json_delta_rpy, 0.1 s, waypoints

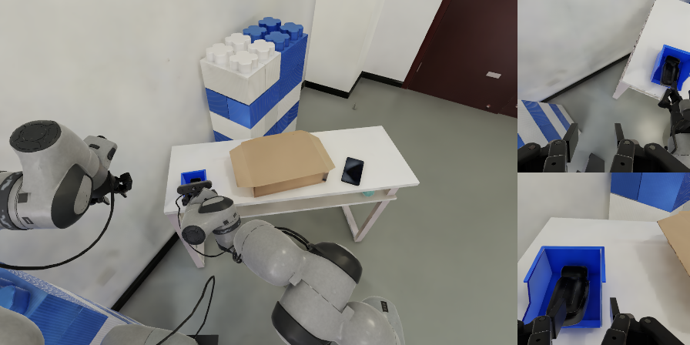R 558 257 834, 83 14 -54, 18 -98 2, 51. L 350 425 1108, 29 17 -94, 50 -87 0, 43. Camera -54 8 1706, 63 1 -78, -1 -100 -1

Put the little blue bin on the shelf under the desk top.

{"right": {"position": {"x": -15.7, "y": -19.2, "z": -4.9}, "rotation": {"roll": 2.3, "pitch": -5.9, "yaw": 0.3}, "grip": 0.25}, "left": {"position": {"x": 0.4, "y": -0.3, "z": 0.8}, "rotation": {"roll": 0.3, "pitch": -0.2, "yaw": 0.2}, "grip": 0.50}}
